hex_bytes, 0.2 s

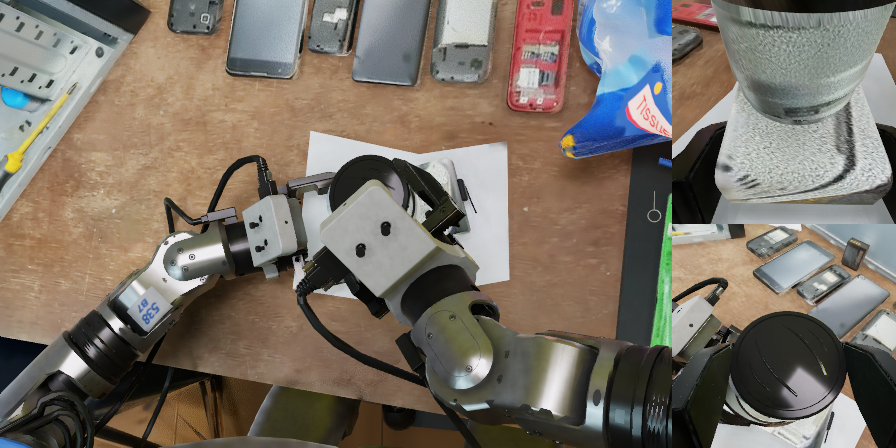R -154 560 60, -56 49 67, 77 1 64, 60. L -189 689 54, 91 34 22, 24 0 -97, 67. Camera 709, -31 95 7, 95 31 0

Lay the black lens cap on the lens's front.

7E37C48407EB80180679880080080080080080062A
